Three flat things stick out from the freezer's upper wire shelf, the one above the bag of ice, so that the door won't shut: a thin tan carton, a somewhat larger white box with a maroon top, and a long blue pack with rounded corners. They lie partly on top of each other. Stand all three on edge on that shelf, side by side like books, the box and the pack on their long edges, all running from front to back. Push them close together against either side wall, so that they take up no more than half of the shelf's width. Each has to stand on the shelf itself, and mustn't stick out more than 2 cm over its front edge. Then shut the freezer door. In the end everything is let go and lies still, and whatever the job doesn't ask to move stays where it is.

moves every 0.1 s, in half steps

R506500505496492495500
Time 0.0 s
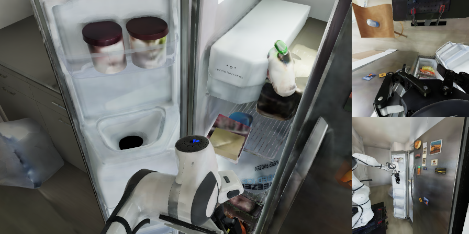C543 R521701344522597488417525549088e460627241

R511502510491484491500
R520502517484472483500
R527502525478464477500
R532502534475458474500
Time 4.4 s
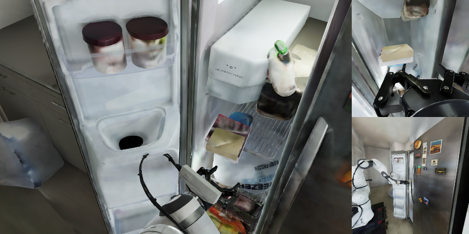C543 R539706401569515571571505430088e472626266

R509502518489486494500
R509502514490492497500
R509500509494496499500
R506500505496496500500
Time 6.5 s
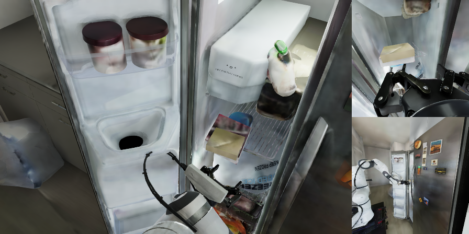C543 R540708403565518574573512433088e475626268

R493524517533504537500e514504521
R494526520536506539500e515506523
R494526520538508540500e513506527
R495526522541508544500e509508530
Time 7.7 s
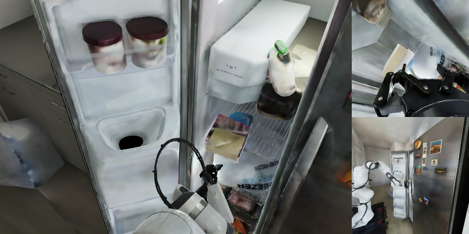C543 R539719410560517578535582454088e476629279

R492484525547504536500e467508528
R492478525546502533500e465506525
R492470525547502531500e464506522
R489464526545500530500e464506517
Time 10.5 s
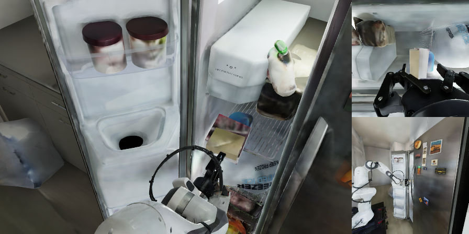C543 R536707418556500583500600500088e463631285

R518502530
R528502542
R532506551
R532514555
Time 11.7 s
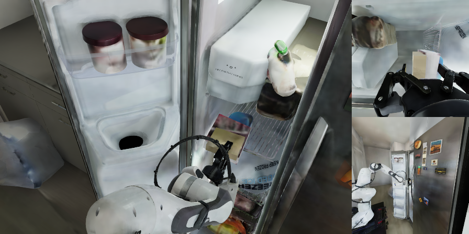C543 R543705429555497583502600503086e457638298

R505518512493500505460
R505518512493500505460
R505508512496500503460
R505500512498500499460
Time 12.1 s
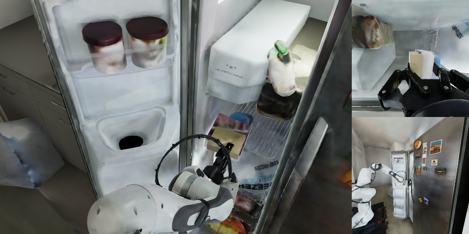C543 R544707429555500583500600500063e458639299

R501500507498500499460
R500502504500500500460
R497502501500500500460
hold
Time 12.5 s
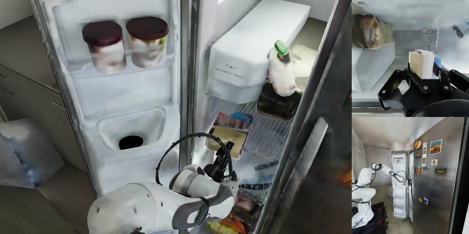C543 R544707430555500583500600500063e457639300

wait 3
R499496497
R500490496498502499490
R502480496
R503470495497502496490
R503472495
R502474492
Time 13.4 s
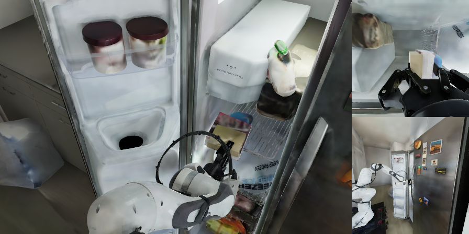C543 R544707431555501583500600499062e457639300

R502476492
R500476491
R500478491
R500478491
R500480491
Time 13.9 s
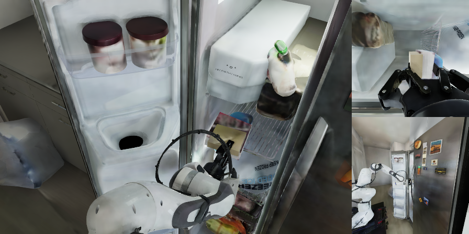C543 R544706431555501583501600498062e457639299

R500484491
R501486494
R500490496
R499494497
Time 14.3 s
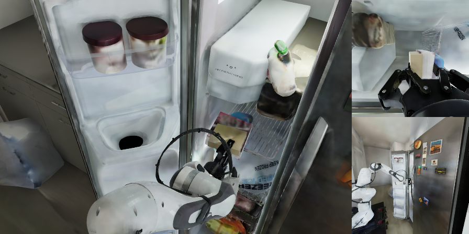C543 R544704430556501583502600498062e458638298

hold
hold
hold
hold
hold
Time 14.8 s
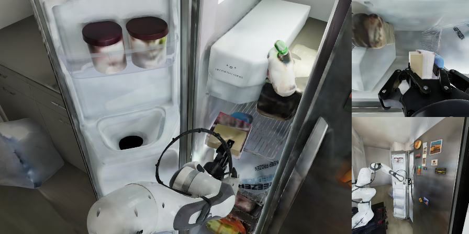C543 R544704430556501583501600498061e458638297

R506488501498502490490
R511480501493502483490
R517468498488504471490
R523460499484506462490
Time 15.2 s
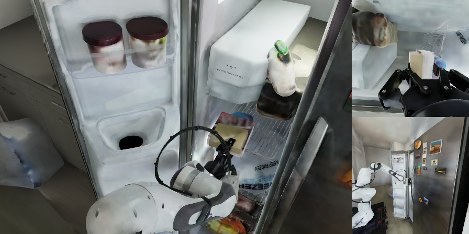C543 R545702429557500582508600495061e458637297

R528458499479508458490
R530458500478510455490
R532464503475510453490
R533466506475510453490e467524528
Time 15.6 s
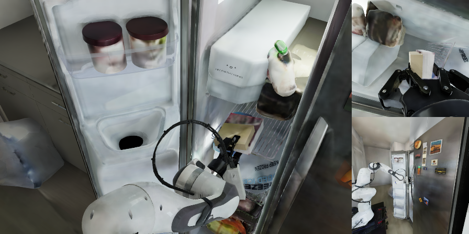C543 R551695426560495580530594483061e456637296

R532468508472510454490e465528533
R533468510472510454490
R533472510472510454490
R531478514469512455490
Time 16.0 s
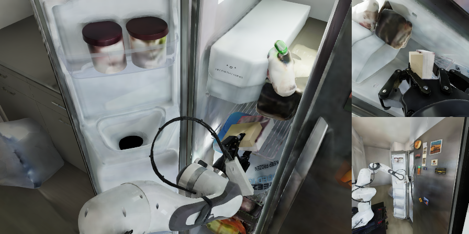C543 R556691425563491577549582469061e453640298

R529488517469512455490
R527494521467510456490
R527500523467510456490e458562559
R528504524466510457490
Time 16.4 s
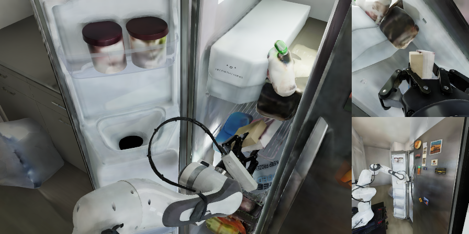C543 R560690424565488575563564455061e448644303

R534508526466512457490
R540512527466512457490
R546518533463512458490
R549524536463512458490
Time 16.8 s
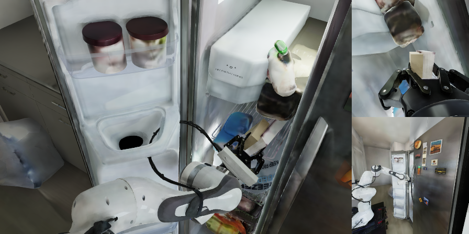C543 R565690425567485573571542444061e445651310

R549532544462510460490
R551536549462510460490
R554542557465508464490
R556546565466506469490e533592576
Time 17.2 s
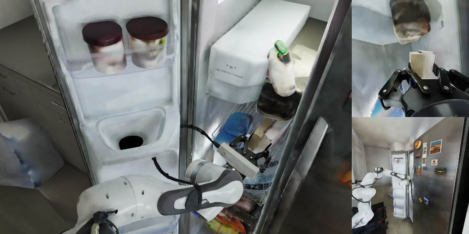C543 R571692429567483573574517436060e445660318

R560548576472504476490e553586572
R566550581477504484490
R569548585482504491490
R567548584484504496490
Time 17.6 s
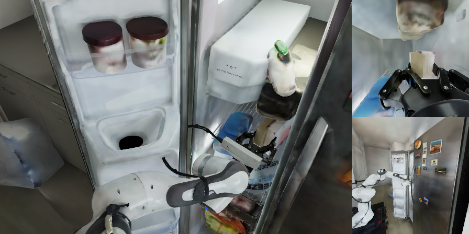C543 R577694437566483573575505434060e450668324

R551546567487502500490
R547548562488502501490
R540550557489500503490
R535550550491500504490
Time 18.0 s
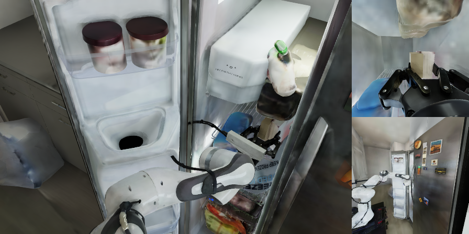C543 R583695445566483573574501433060e458674329

R535552545491500504490
R534554538493502505490
R533554535492502507490
R527556530492502507490
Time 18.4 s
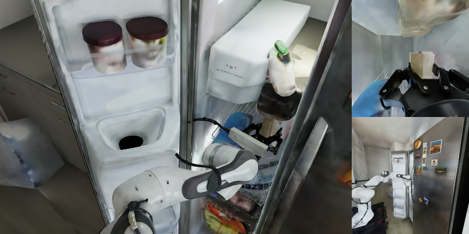C543 R585696449566483573574500433060e463677331

R526556527492502507490
R526556525492502507490
R526556525492500507490
R527558525492500507490
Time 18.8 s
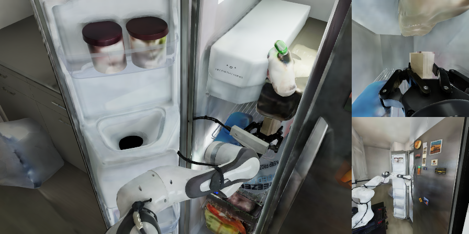C543 R587696452566483573574500433060e466679331

R525558522492502507490
R522558518492502507490
R518556514492502507490
R517556511492500507490
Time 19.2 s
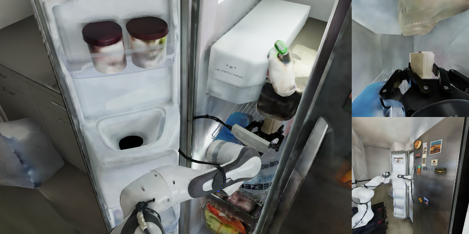C543 R588696453566483573574500433060e468680332

R516556508492500507490
R516556508492500507490
R514548507495500506490
R510532507
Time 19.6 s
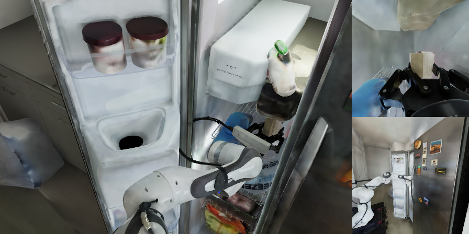C543 R590700454566485573574499433060e470682333

R504524505
R500520500
R498518499
R496516498
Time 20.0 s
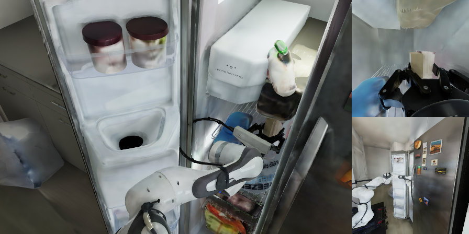C543 R590702454566486574574499433060e471683333

R496512498
R499508497
R499504497
hold
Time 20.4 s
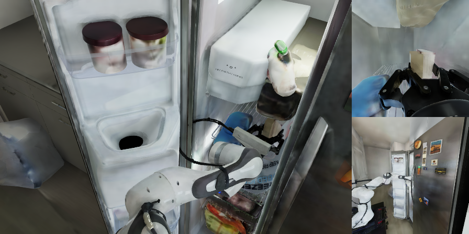C543 R590703455566487574574500433060e471683333

hold
R499498497500500500514
R499498497500500500513
R499498497500500500513
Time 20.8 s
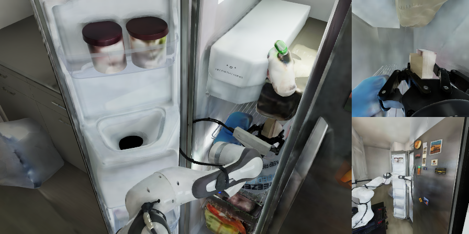C543 R590703455566487574574501433069e471683333

R499498497498500499507
hold
hold
hold
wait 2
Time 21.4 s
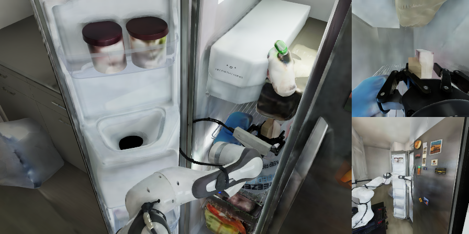C543 R590703455566487574574501433073e471683333

hold
hold
hold
hold
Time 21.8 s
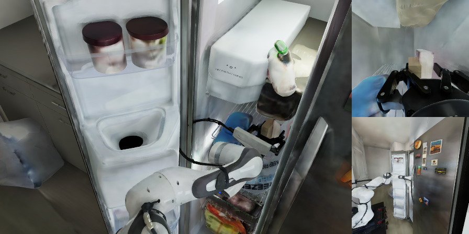C543 R590703454566487574574500433073e471683333

hold
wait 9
R497500501
hold
R489500494500500500507
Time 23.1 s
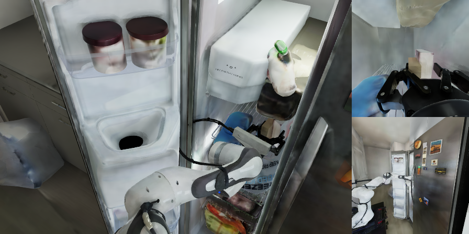C543 R590703454566488574574500433073e470683333

R485500490500500500507
R473498477500500500508
R465496468
R456492459
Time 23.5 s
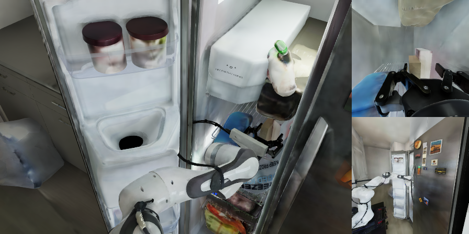C543 R586704451567490573574498432082e466681332

R453490455
R458488456506496501500
R464486461506496501500
R473486466508496502500
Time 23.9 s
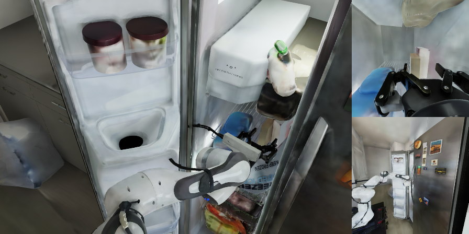C543 R580705446567491573574497432082e457676330

R480482474508496502500
R483480480509496500500
R486478484509494500500
R486478488509494500500
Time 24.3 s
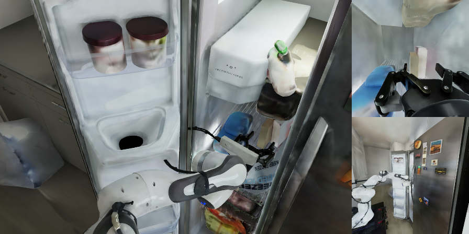C543 R577705442567492573573497432082e453674328

R488478489509494500500
R488476492509494500500
R491474495509494500500
R496474500509496500500
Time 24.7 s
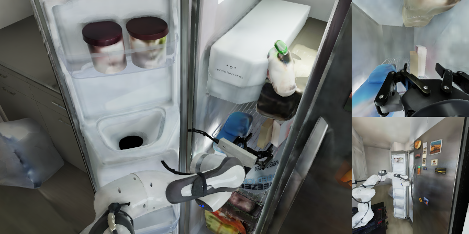C543 R575705440567493574574497433082e451672327

R498474504510496498500
R500474504510496498500
R502474505510496498500
R502474505510496498500
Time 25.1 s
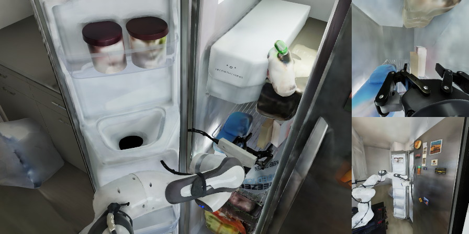C543 R575705440567493574574498433082e451672326

R502478505509496500500
R501486503506498501500
R501494503
hold
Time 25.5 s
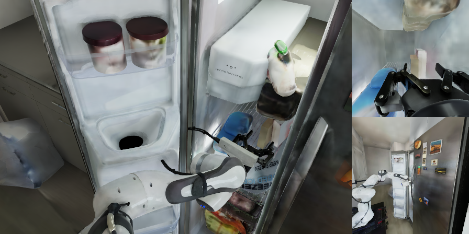C543 R575702440566490575575500434082e451671326

hold
hold
Re515478492
Re532454483
Re549432471
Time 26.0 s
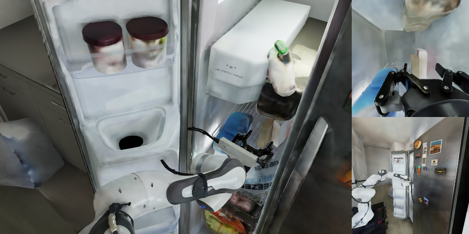C543 R574703441565490575576501435082e452669325

R505498498e564418463
R507490495e574412457
R506488492e578416453
R504492493e577424452
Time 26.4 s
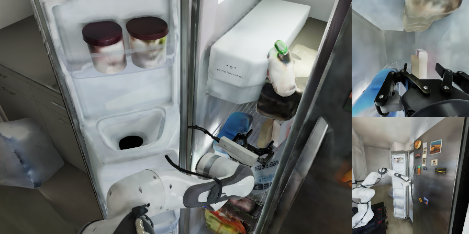C543 R575701441565489575575501434082e462658320

R501502494e576436454
R499512493e576450458
R500522496e577462461
R505524496e575472464
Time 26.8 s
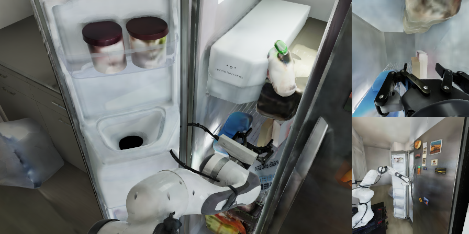C543 R574700441565489575575501434082e473649313

R509522496
R511516497
R507510499
R501506503
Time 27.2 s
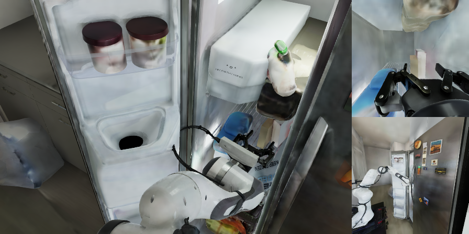C543 R575701440566490575575501434082e478647310

R498504504
R502504501
R504502500
R505500498
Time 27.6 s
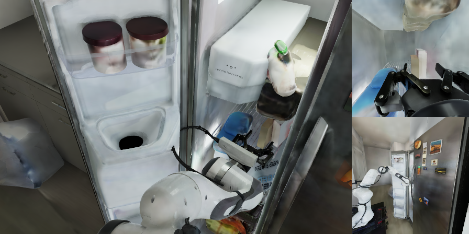C543 R575702440566490575575500434082e479648310

R504500500
hold
hold
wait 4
R485500490492500494500
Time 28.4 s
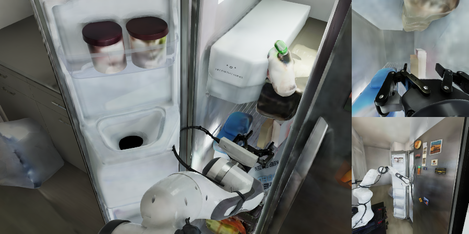C543 R575702440566490575575500434082e479648310

R468498479484502487500
R449500464475502478500
R432500449469502473500
R430502444466504469500
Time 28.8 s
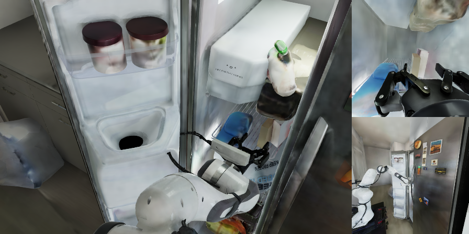C543 R569702438565492576574483435082e476645307

R435506444463504467500
R445510449464504465500
R456512455464504465500
R462514460465504464500
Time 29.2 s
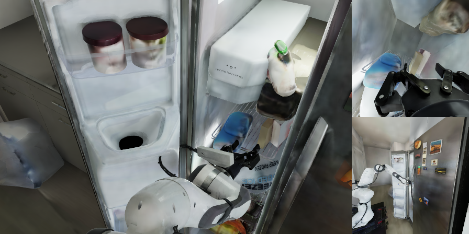C543 R561704434563495577569458441082e473640302

R465514464466504462500
R465514468466502462500
R466514471467502463500
R468516474467502463500
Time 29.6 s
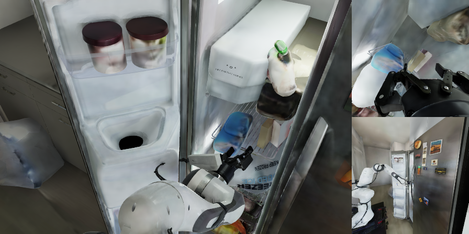C543 R555707431562496579558435451082e470639301

R471516478468500461500
R476520481467500460500e467500499
R479522484467500458500e466504505
R478526491467500458500
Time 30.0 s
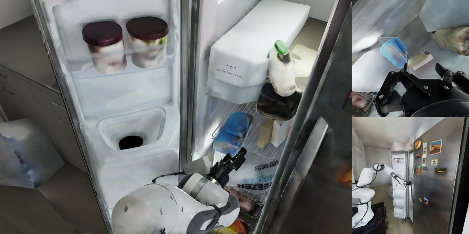C543 R551710429561498580544418464082e467639300

R479530496468498457500
R481532502468498457500
R485532503468498457500
R487530507470496458500
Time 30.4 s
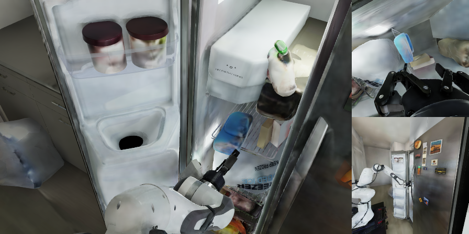C543 R547716430559499581527406480082e464640302

R489524508473496461500
R494518508477496466500
R497512510482498470500
R499508511484498474500e463526524
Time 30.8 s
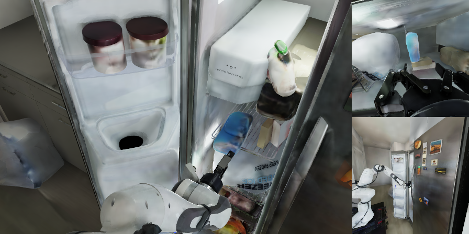C543 R546720430557501582513401492082e461643305

R500506513486498475500e462526525
R498506517485498477500
R497504519488498480500
R501498516492498485500
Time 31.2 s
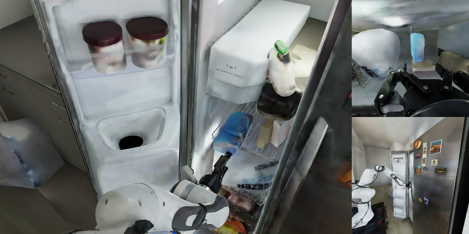C543 R545723431556501583504400498082e458645307

R504492513494498490500
R506488510497500492500
R504486509
R504488509
